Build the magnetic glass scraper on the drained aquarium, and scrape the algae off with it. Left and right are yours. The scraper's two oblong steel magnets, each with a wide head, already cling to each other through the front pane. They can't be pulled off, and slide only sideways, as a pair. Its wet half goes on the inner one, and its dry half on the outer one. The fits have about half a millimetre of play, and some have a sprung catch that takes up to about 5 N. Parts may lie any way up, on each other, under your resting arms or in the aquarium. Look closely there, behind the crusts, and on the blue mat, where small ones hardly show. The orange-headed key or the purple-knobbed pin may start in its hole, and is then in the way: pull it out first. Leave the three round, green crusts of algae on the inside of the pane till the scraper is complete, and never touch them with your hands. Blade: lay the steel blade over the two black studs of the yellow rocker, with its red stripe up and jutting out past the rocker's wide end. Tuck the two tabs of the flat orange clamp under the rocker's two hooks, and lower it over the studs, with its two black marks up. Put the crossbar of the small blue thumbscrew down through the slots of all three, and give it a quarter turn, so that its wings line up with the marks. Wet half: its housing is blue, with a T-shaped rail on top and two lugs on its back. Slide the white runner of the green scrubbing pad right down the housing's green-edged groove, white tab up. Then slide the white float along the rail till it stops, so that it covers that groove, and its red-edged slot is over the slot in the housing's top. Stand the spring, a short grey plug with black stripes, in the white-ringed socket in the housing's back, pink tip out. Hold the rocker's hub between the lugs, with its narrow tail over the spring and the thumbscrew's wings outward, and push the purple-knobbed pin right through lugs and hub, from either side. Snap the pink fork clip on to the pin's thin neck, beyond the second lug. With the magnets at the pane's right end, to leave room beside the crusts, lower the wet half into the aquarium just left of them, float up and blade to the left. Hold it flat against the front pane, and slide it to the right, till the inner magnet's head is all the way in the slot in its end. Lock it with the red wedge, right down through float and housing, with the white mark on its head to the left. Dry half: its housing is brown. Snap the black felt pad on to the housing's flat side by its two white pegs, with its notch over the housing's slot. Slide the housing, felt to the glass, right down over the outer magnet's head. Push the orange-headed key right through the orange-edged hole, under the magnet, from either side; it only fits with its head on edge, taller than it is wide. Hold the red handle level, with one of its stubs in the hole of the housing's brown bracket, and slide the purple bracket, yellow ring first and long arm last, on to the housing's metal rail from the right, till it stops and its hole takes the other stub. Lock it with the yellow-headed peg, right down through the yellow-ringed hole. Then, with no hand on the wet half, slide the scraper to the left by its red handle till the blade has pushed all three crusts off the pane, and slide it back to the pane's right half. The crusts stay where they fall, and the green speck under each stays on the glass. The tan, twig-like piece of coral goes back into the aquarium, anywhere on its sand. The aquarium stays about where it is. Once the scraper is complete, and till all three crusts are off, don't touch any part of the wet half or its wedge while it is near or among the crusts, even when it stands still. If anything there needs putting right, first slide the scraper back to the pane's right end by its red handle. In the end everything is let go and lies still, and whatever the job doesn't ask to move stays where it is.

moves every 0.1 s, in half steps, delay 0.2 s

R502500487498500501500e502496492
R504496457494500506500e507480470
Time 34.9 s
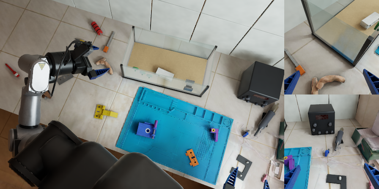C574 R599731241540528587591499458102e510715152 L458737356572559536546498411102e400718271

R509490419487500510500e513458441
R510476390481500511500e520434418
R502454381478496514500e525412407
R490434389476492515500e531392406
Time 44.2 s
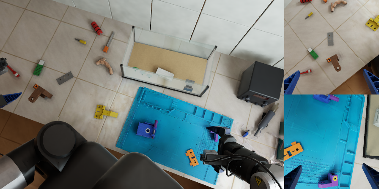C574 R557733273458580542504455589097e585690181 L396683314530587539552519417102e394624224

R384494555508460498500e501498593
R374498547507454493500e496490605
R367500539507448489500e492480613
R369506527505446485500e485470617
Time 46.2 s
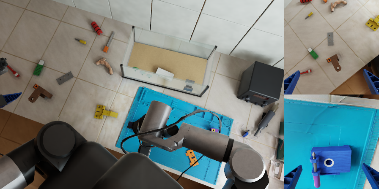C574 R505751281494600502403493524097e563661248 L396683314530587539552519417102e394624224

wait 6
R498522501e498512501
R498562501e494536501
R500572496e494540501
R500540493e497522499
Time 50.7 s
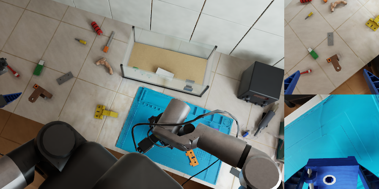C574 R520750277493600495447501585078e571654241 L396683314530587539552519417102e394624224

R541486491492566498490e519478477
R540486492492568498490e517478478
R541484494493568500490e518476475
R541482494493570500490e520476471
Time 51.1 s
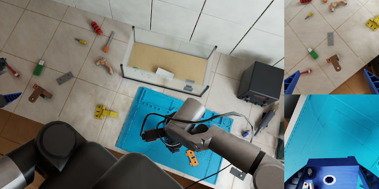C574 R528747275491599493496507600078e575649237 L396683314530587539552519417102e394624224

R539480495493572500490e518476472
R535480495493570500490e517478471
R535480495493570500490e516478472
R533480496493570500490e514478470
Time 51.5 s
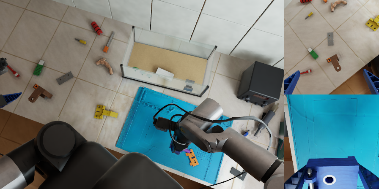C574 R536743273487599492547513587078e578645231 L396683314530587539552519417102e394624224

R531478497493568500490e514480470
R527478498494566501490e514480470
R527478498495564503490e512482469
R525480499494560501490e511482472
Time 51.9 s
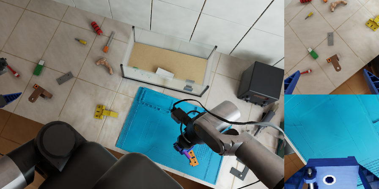C574 R542739271483598494584518551078e581641226 L396683314530587539552519417102e394624224

R522480498492558502490e509486476
R519480500493554504490e509486476
R520482502495550503490e508488474
R515484502495546503490e507488477
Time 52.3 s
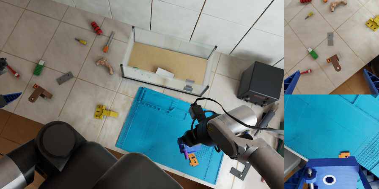C574 R546735270479598497597521509078e583638220 L396683314530587539552519417102e394624224

R514484503495540503490e505490481
R514486503497534502490e506492482
R511488503497530502490e504492484
R505490501498524504490e503494486
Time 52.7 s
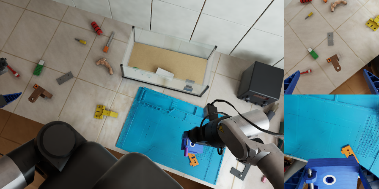C574 R549732270476597500595523478078e584636216 L396683314530587539552519417102e394624224

R504492502499516503490e503496489
R504496502500510500490e501496495
Re499498498
hold
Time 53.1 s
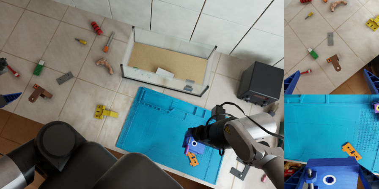C574 R550731270475597501591524466078e585635214 L396683314530587539552519417102e394624224

hold
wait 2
R495522503e501508509
R485564502e498526524
R478576495e499532529
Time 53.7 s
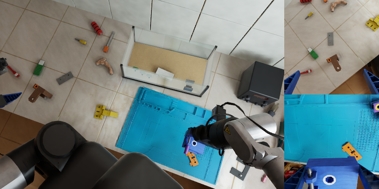C574 R550732272475597503591524465078e585636215 L396683314530587539552519417102e394624224

R485542491e499520517
R493512497
hold
hold
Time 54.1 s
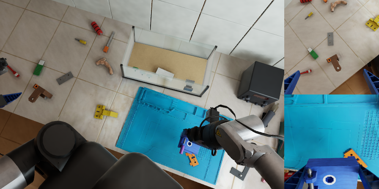C574 R547741271475597502591524465078e585639218 L396683314530587539552519417102e394624224

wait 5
L500500500500500500460
L500500500500500500460
L500500500500500500460
L500500500500500500461
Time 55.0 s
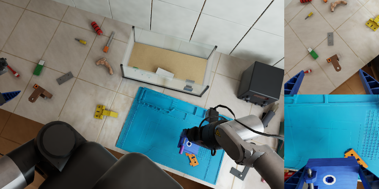C574 R547741271475597502591524465078e585639218 L396683314530587539552519417070e394624224

L500500500500500500474
L500500500500500500489
hold
hold
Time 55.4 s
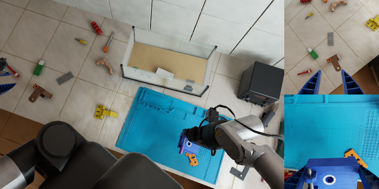C574 R547741271475597502591524465078e585639218 L396683314530587539552519417031e394624224

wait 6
L498502501e499502498
L498508501500494496500e493510497
L498520501499490487500e484524496
L500532500498486478500e476538496
L501544502497482472500e469548495
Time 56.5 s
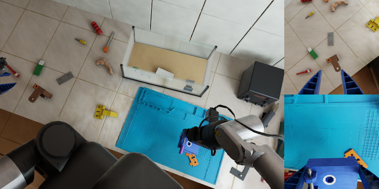C574 R547741271475597502591524465078e585639218 L396685314532586539556517419031e392627224

L507556503495480468500e464560499
L516566507491480463500e462572502
L529574508490480457500e460582508
L542584512485480453500e461594512
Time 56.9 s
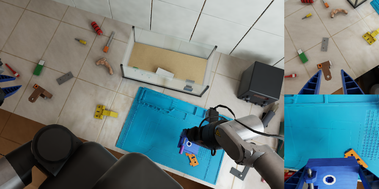C574 R547741271475597502591524465078e585639218 L397696314545579541569499428031e386638224

L559590513480480449500e463602520
L579592515477484446500e470608528
L600594514472490447500e475614536
L622590512469496446500e484618547
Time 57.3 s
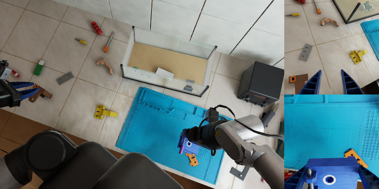C574 R547741271475597502591524465078e585639218 L408714316565565539573463442031e379658227

L642580509465500446500e494620555
L659568503463506450500e504618563
L674554497462512453500e515614571
L684540483461518458500e525608579
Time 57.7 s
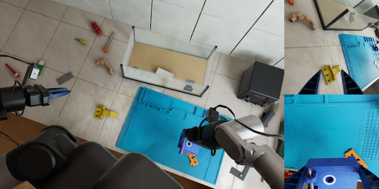C574 R547741271475597502591524465078e585639218 L436731318585545526552426459031e378682238

L689526471461526463500e535600584
L688510458462532469500e544590591
L680500446465534477500e551578591
L670490433470536481500e557566589
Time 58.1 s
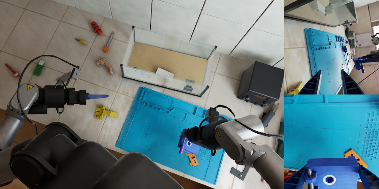C574 R547741271475597502591524465078e585639218 L474738313597525501525405479031e384702254

L655484424474538488500e563556588
L638480415476540496500e565546587
L619478411480540498500e567534583
L600482411485538502500e566524577
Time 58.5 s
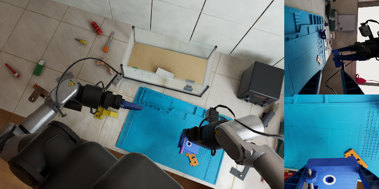C574 R547741271475597502591524465078e585639218 L506735297595514471513401496031e396714271

L583486414490536506500e563516572
L567488417495532508500e560508564
L551494426496528509500e552502555
L538498435499526510500e548498548
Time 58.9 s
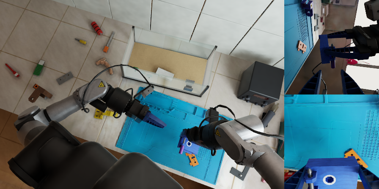C574 R547741271475597502591524465078e585639218 L524732279584513447517401502031e408718285

L529502447501520509500e541496540
L520502460502516508500e532496530
L513504471501512506500e524496523
L507502484502506503500e513496513
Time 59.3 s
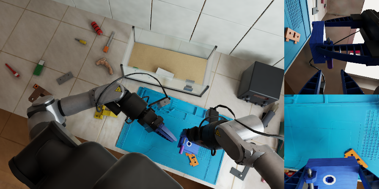C574 R547741271475597502591524465078e585639218 L530732268574518435524403500031e416718293

L501502495e503498505
hold
hold
hold
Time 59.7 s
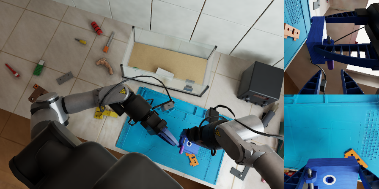C574 R547741271475597502591524465078e585639218 L531732266572520433525403499031e419718295

hold
L512506485e512506497
L535512462499502498500e531518490
L542510453e538520486
L522504475e521510492
L506500494
